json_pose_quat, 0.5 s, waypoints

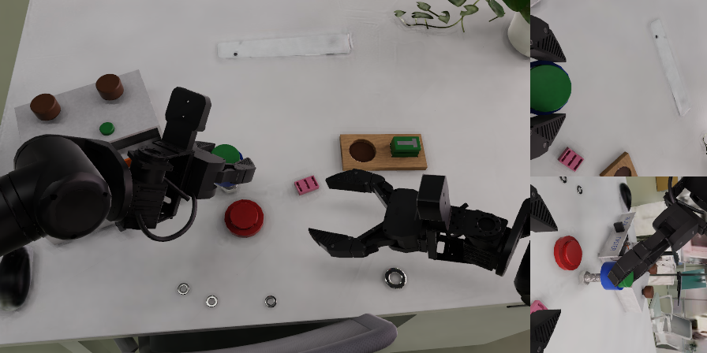R 446 -74 80, 39 84 -38, 91 -42 0, 90. L 542 68 97, 55 -32 -77, -50 -86 0, 62. Camera 147 37 767, 47 -4 -88, -8 -100 0
{"right": {"position": [0.446, -0.074, 0.080], "rotation": [0.298, -0.700, -0.446, -0.472], "gripper": 0.090}, "left": {"position": [0.542, 0.068, 0.097], "rotation": [0.089, 0.908, -0.244, 0.328], "gripper": 0.062}}

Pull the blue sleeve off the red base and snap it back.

{"right": {"position": [0.447, -0.074, 0.081], "rotation": [0.299, -0.699, -0.446, -0.472], "gripper": 0.091}, "left": {"position": [0.489, 0.053, 0.113], "rotation": [0.096, 0.897, -0.242, 0.357], "gripper": 0.020}}
